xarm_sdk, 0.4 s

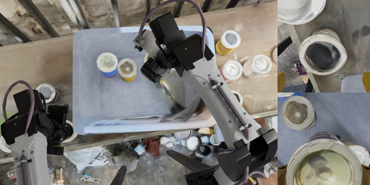R 424 -111 181, 27 15 -95, 55 -83 3, 72. L 312 250 112, -1 0 -100, 94 -34 -1, 93. Camera 219 11 885, 18 -5 -98, -29 -96 0
right.set_servo_cartesian([424.5, -111.1, 180.6, 178.3, -17.7, 34.1])
right.set_gripper_position(655)
left.set_servo_cartesian([312.0, 249.9, 112.0, -179.6, -0.1, 70.2])
left.set_gripper_position(845)

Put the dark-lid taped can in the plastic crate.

right.set_servo_cartesian([433.4, -108.6, 166.8, 178.6, -17.8, 29.4])
right.set_gripper_position(606)
left.set_servo_cartesian([305.6, 251.9, 77.8, -178.6, 0.2, 70.2])
left.set_gripper_position(849)
